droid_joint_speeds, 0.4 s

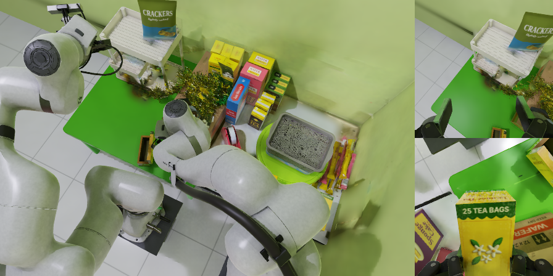R joints 43 -1 16 -136 1 135 -98, 252 177 167, -1 0 -100, 37 93 0, 54. L joints 10 -62 19 -144 29 127 -16, 317 509 543, 58 40 -71, 57 -82 1, 91. Camera -68 -78 1239, 35 17 -92, 43 -90 0

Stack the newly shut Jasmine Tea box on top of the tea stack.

[-0.04, -0.24, -0.02, -0.06, 0.07, -0.17, 0.24, 0.41, 0.00, 0.00, 0.00, 0.00, 0.00, 0.00, 0.00, 0.00]
